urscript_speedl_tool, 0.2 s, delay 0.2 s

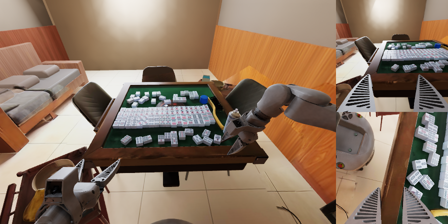R 288 526 437, -21 96 19, -25 -24 94, 57. L -244 442 292, -3 37 93, 100 2 2, 119. Base. Camera 583, 0 59 81, 100 0 0

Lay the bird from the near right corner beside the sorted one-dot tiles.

speedl(in_tool([-0.051, 0.050, 0.028, 0.41, -0.24, -0.66]), a=5) # right
rq_move(132) # right
speedl(in_tool([0.000, 0.000, 0.000, 0.00, 0.00, 0.00]), a=5) # left
rq_move(3) # left
set_base([0.000, 0.000, 0.00])
